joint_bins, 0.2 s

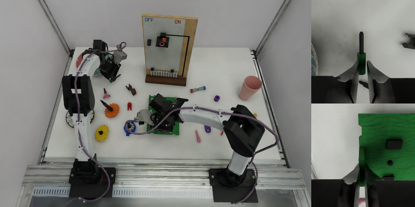R joints 54 103 70 -39 -11 -32, 198 -4 61, 1 35 -94, 100 -4 0, 8. L joints -1 134 113 -48 19 41, 514 274 43, 33 -33 -88, -71 -71 0, 15. Camera -169 18 962, 49 2 -87, 1 -100 -1

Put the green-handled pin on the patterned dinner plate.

128 128 128 128 129 128 0 128 129 129 128 128 128 0
